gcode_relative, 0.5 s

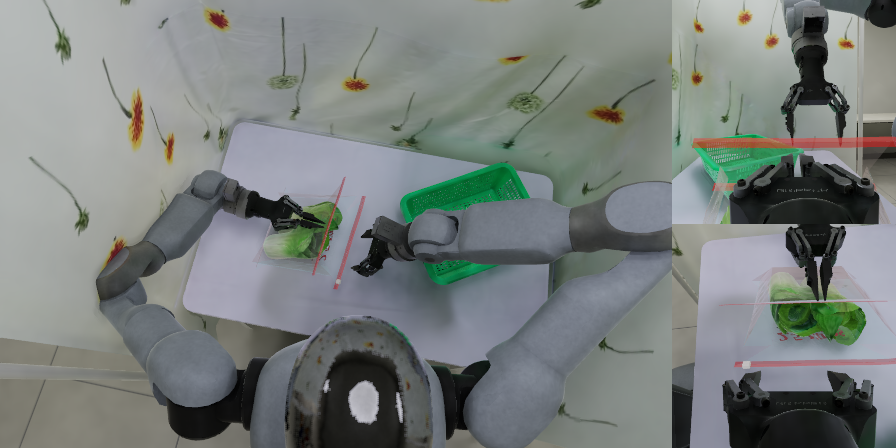R 325 -23 174, 13 45 -88, 96 -27 0, 80. L 392 70 183, -25 -97 2, -97 25 0, 9. Camera 19 24 1280, 32 1 -95, 4 -100 1

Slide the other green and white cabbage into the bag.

T1 G91 G1 X-20.4 Y-63.8 Z15.8 A2.5 B-0.8 C-2.2 S80.8
T2 G91 G1 X-4.0 Y-13.0 Z-13.3 A9.5 B-2.5 C-0.5 S0.0
